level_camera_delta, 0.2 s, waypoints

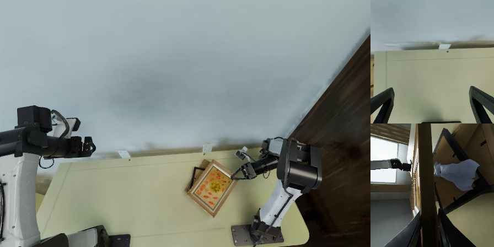R 209 727 294, -90 38 -21, 30 89 34, 19. L -394 515 316, -3 88 47, 100 0 7, 98. Camera 822, -1 77 64, 100 1 0

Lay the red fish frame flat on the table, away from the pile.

R503487506496503501481 L500500500
